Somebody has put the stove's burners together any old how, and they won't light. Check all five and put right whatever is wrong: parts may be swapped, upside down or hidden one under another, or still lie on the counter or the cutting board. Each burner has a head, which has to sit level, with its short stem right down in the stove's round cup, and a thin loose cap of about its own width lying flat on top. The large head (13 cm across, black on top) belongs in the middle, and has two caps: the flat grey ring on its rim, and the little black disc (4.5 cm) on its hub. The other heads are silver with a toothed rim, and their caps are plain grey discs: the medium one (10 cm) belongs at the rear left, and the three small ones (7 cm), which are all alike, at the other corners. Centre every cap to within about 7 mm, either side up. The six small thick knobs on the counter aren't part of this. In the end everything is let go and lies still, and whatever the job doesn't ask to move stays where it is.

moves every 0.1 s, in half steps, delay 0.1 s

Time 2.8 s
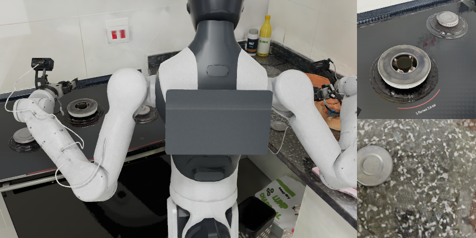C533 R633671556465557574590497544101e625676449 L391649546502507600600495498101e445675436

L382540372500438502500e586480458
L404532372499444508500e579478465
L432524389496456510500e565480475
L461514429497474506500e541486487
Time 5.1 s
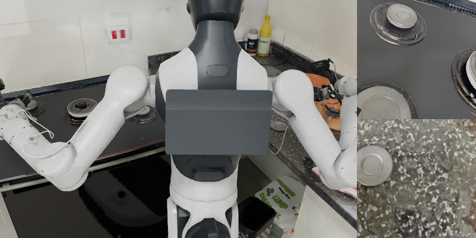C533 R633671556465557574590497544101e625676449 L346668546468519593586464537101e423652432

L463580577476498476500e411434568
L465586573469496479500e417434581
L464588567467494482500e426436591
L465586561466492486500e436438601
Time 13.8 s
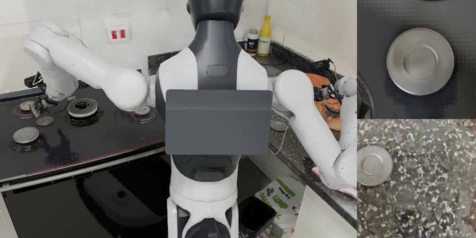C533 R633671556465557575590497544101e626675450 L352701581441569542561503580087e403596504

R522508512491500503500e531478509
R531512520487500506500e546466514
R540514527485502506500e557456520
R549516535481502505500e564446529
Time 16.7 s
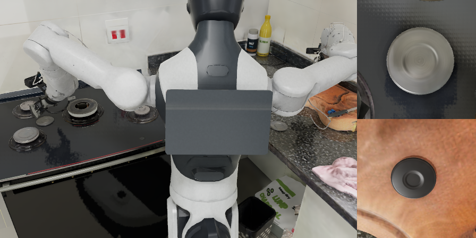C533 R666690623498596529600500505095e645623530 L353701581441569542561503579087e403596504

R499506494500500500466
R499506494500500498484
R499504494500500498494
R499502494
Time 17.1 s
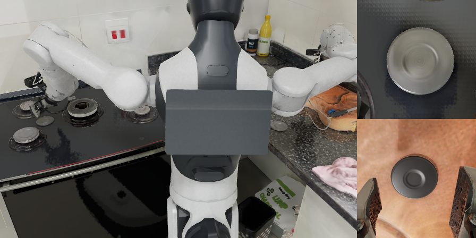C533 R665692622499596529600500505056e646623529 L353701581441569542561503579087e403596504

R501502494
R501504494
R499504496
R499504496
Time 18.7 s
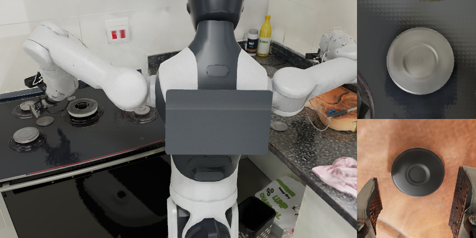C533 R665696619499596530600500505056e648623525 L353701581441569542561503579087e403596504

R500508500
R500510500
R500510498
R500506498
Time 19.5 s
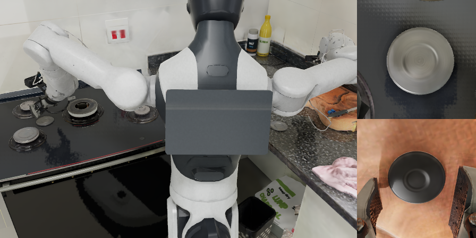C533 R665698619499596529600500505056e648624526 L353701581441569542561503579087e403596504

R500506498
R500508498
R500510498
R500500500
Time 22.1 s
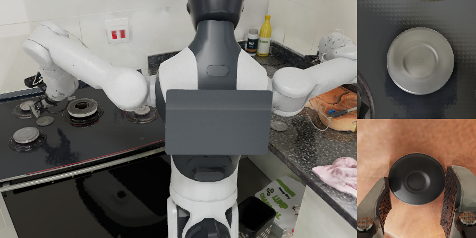C533 R665698620499596529600500506041e648624526 L353701581441569542561503579087e403596504

R503504496
R503504496
R503504496
R503504496
R503504496500502500490
R503504496
R503504496
R503504496
R503504496
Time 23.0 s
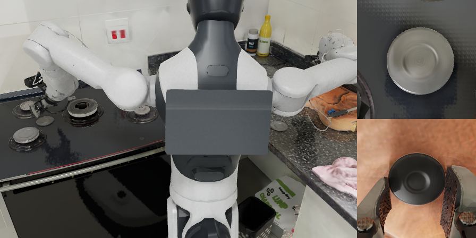C533 R665698620499596530600500505040e648624526 L353701581441569542561503579087e403596504

R503502496
R503502496
R503504496
R503504496
R503504496
R503504496
R503504496
R503504496
R500498498
R500494498
R500490498
R500484502
R499474504
R499468506
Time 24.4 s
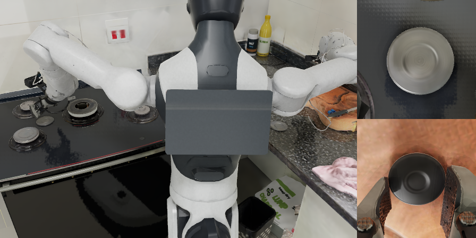C533 R665697619499596528600499505040e648623525 L353701581441569542561503579087e403596504

R499450506
R499436506
R499454508
R499480508
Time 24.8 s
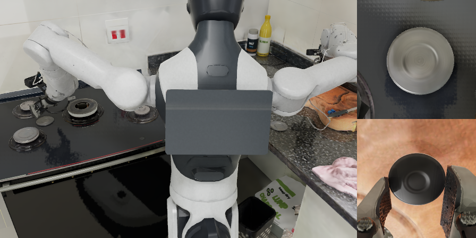C533 R665688619499596528600499505040e648621525 L353701581441569542561503579087e403596504

R499494504
R499494504
R499494504
R499494504
R499494504
R499496504
hold
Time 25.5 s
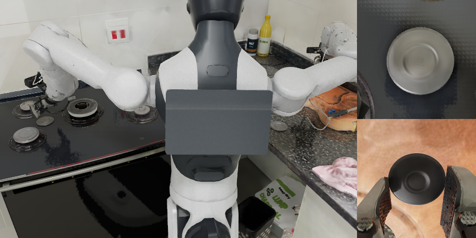C533 R665688619499596529600499505040e648621525 L353701581441569542561503579087e403596504

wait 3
R489498506502496500490e500498502
R461494524502490498490e492494513
R419490545503482496490e479490531
R373488566505472495490e464484547
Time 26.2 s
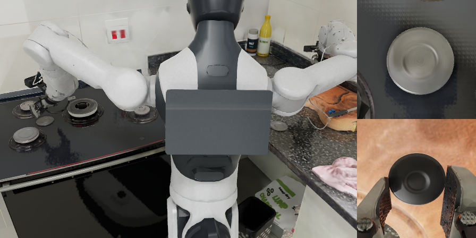C533 R657686624499595531599498511040e645619529 L353701581441569542561503579087e403596504

R333490573505462495490e451480561
R295494571503456492490e435480570
R261502559503450492490e420480574
R230512539503444494490e408482574
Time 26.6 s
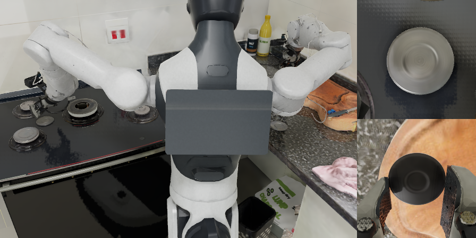C533 R624683638494594534593493535040e635616539 L353701581441569542561503579087e403596504

R211522507501442494490e395484569
R198534473499438496490e384488563
R194544436499436496490e375492554
R205554399497438495490e371498543
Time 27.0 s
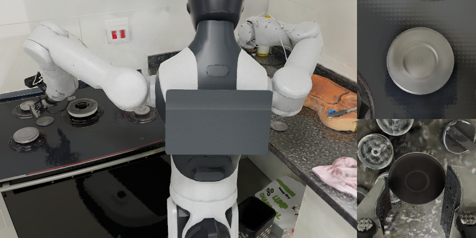C533 R556688636481594530566489574040e611612553 L353701581441569542561503579087e403596504

R223562363494438497490e369504530
R247564339492440499490e371506519
R281564321490444498490e377510507
R317562314490448498490e387510497
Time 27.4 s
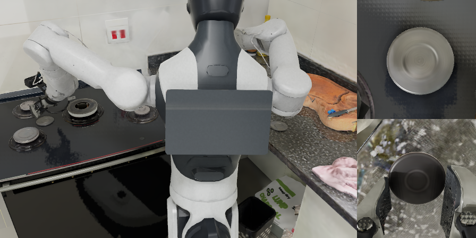C533 R509698610473595518534492594040e588612558 L353701581441569542561503579087e403596504

R353556317490454498490e400510489
R389550331492460499490e415510486
R421540357494468499490e434510485
R449530392494478499490e451508488
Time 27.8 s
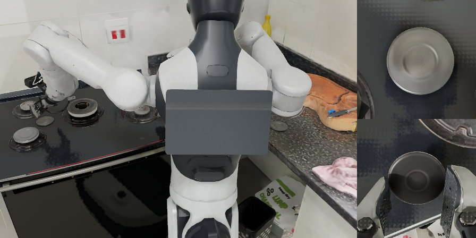C533 R480708576470595504503497600040e569614556 L353701581441569542561503579087e403596504

R473518434496488499490e471506491
R490510474e489504496
R499504494
hold
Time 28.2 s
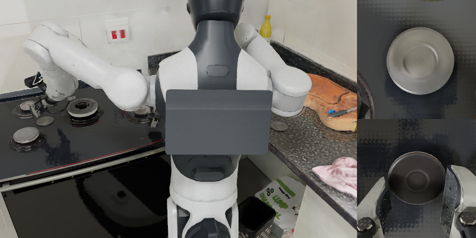C533 R475711564470595499495499600040e563615555 L353701581441569542561503579087e403596504

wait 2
R504512499
R506522499
R506528499
R502528500
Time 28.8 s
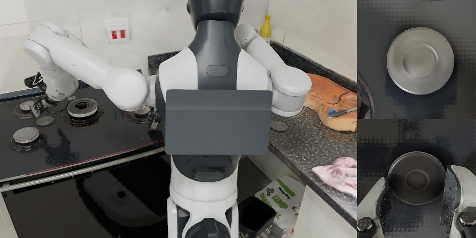C533 R475714564470595499495499600040e563616555 L353701581441569542561503579087e403596504

R500518500
R502510500
R502504502500500500514
R500504500500500500512
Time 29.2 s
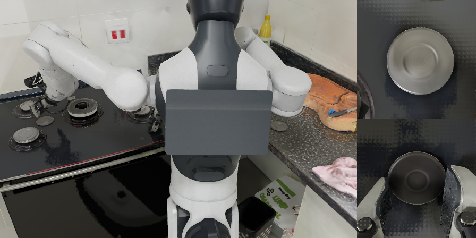C533 R475717564470595499495500600041e562618555 L353701581441569542561503579087e403596504

R500490500500500500508
R502476500
R500432502500500500525
R500398502500500500525
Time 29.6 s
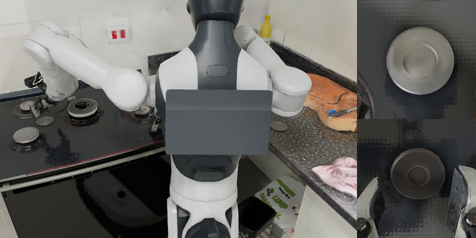C533 R476711563471596498495501600059e563615555 L353701581441569542561503579087e403596504

R497428506502500500516
R499476504
hold
hold
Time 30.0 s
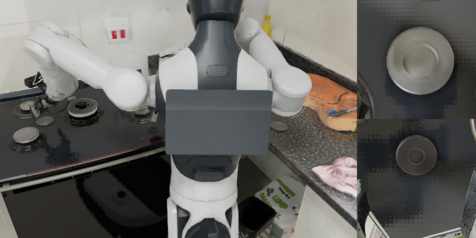C533 R475702564470596499496500600075e565610554 L353701581441569542561503579087e403596504

hold
R495500507500502502500e500502500
R479500531501508506500e492512501
R461500560500518510500e482526501
R451500583502526514500e476536500
R449500597501530516500e472542499
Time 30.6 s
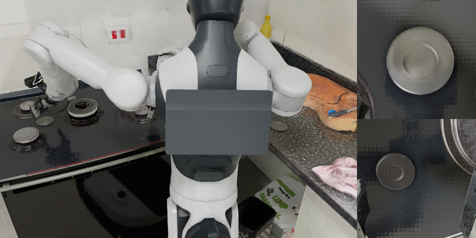C533 R468701575464593504507499600075e562614554 L353701581441569542561503579087e403596504

R455502598501532516500e470544497
R464502591502530514500e472540495
R477502573500524510500e477534494
R488502545501516506500e487522496
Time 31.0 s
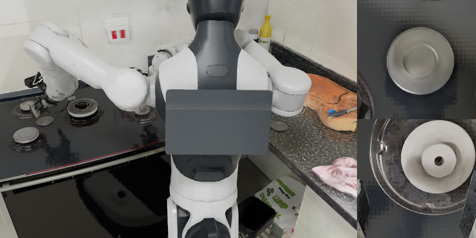C533 R461701593456589513527499596075e557621553 L353701581441569542561503579087e403596504

R495502517499506504500e496508499
R497502504
hold
hold
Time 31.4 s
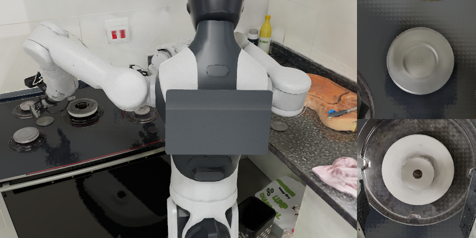C533 R460701595455588514529500596075e556623553 L353701581441569542561503579087e403596504

hold
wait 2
R500512500500500500478
R500524500500500500478
R500532498500500498486
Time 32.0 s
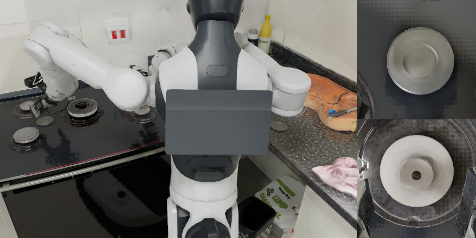C533 R460703596455588514530500596056e555624553 L353701581441569542561503579087e403596504

R500530498
R500526498
R500524500
R500518500
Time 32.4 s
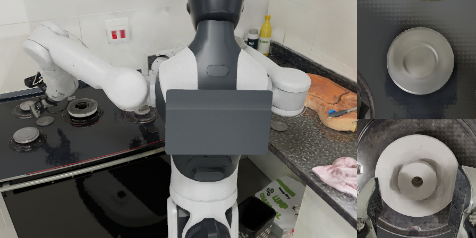C533 R460709595456589514530500595054e554627553 L353701581441569542561503579087e403596504

R500510498
R500504500500500500460e496490497
R500502500500500500460e494490497
R502502498502498498460
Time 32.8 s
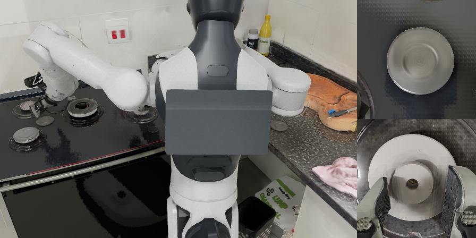C533 R460710596455588514530500595035e554627552 L353701581441569542561503579087e403596504

R505504497500498498473
R504492499500500498473
R504484499500500498473
R502448500
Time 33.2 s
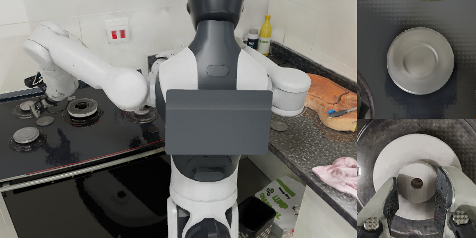C533 R460709595456589514529499596028e554625552 L353701581441569542561503579087e403596504

R500420502
R499440506
R499478504
hold
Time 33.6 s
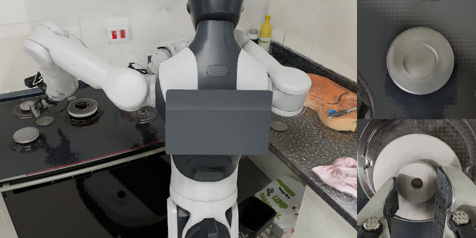C533 R460699595456588514529499596028e555620553 L353701581441569542561503579087e403596504

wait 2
R504498503e504500503
R511498508498500502490e511498506
R522498516497502504490e523498510
R533498522497502506490e536498516
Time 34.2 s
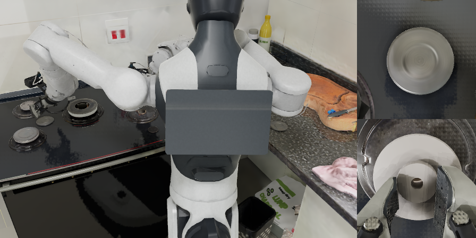C533 R462699597455588513530501595028e559620554 L353701581441569542561503579087e403596504

R544494528497502508490e548498518
R553492533494504509490e557498520
R563490535494504511490e568498520
R571488536494504513490e578498517
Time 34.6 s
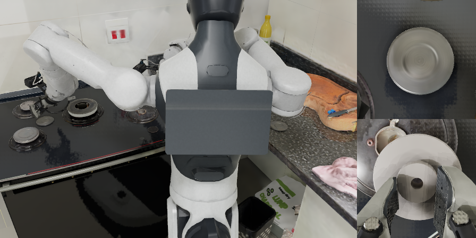C533 R471698602450586511531506595028e568620557 L353701581441569542561503579087e403596504

R579484534494506513490e589500515
R586480533493506515490e598500511
R589476525494506521490e605502504
R594472522494506521490e612502495
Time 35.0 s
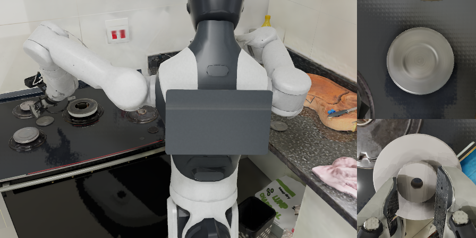C533 R487694608441580509534514593028e586620559 L353701581441569542561503579087e403596504

R599466515494506523490e616504485
R600458511498508526490e620506474
R603454503498508526490e622510462
R600448495499508528490e618512451
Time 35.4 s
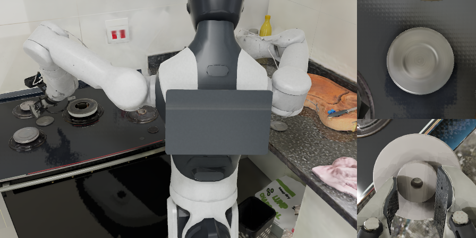C533 R507687611429569510535523591028e610621555 L353701581441569542561503579087e403596504

R601444489501508531490e616512439
R601442479503508529490e610514427
R598436474505508529490e603516418
R591430465507508530490e595518409
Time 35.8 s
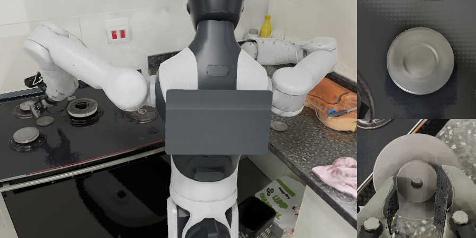C533 R530674607415550515534530589028e635624540 L353701581441569542561503579087e403596504

R590430461509510530490e586518401
R585428452511508530490e575520393
R580430449512508526490e563520391
R572432445512508524490e551520389
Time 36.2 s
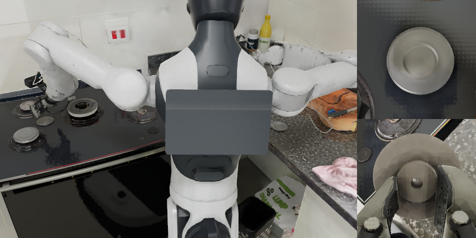C533 R546662599408532523533531589028e650628522 L353701581441569542561503579087e403596504

R565434440514508525490e539520389
R559436437514508523490e529520389
R552442436513508518490e518520394
R545446439513508516490e509516400
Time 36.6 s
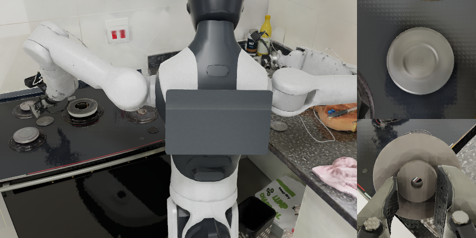C533 R559648587406514530533528590028e657632500 L353701581441569542561503579087e403596504

R536452441513506516490e502516407
R530456444514506515490e496516416
R525460449512504512490e492514426
R518466454510504510490e491512436
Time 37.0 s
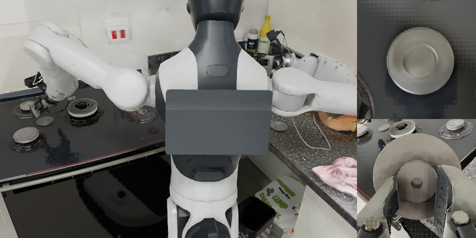C533 R566638575406500535534523591028e658635481 L353701581441569542561503579087e403596504

R514472464509504508490e489510445
R509478469507502505490e491508458
R506482479506502503490e491504468
R502488486e495502481
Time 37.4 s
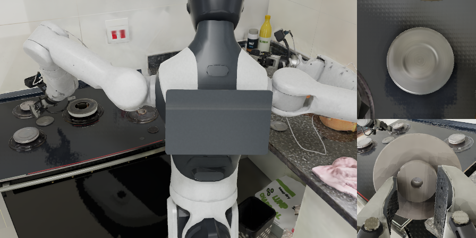C533 R569633568407493537535519592028e656637471 L353701581441569542561503579087e403596504

R501496494e497500491
hold
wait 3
L495500505e499504504
L485500516e500508510
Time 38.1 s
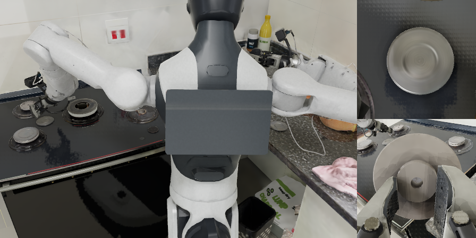C533 R569632567407493537535519592028e656637470 L352701581441569542561503579087e403597505

L470498531502502502500e501514520
L458496544504504503500e504520527
L450496552504506503500e504526533
L446496558504508503500e504532537
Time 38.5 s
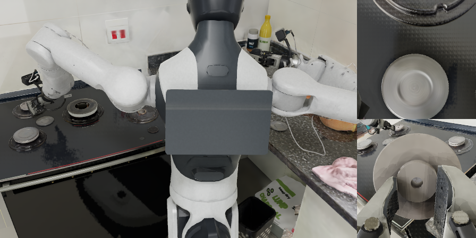C533 R569632567407493537535519592028e656637470 L346701588442569544562502578087e403600509

L446498558502508500500e504538537
L446500554500510502500e504544537
L449502550500510502500e504550535
L454508541500508502500e505552531
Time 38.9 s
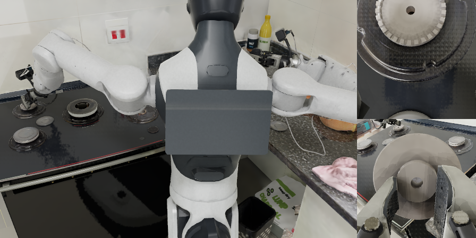C533 R569632567407493537535519592028e656637470 L336701600446568549568501573087e404607516

L460508530498508502500e504550525
L466510519496508501500e505546519
L469510513498506502500e504540515
L479510506e502532511
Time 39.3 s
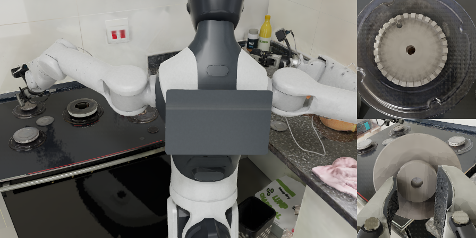C533 R569632567407493537535519592028e656637470 L329702606449569551572503569087e405617521

L487506502498502500500e501518504
L496502501e502508502
hold
hold
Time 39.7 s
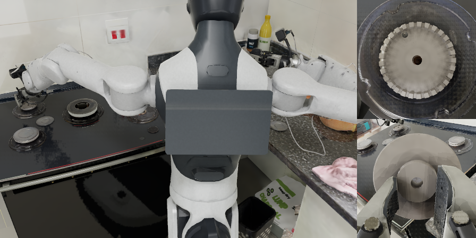C533 R569632567407493537535519592028e656637470 L327703606449569551573503568087e405621522

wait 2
L498504500
L498508500
L498510500
L500508500
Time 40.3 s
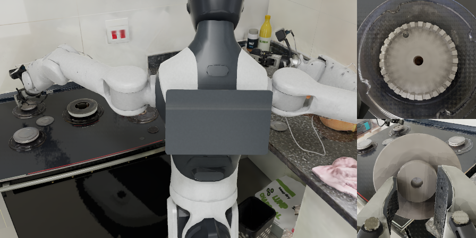C533 R569632567407493537535519592028e656637470 L326704606449569551573503568087e406622522

L500508500
L500508502
L498510502
L498508502
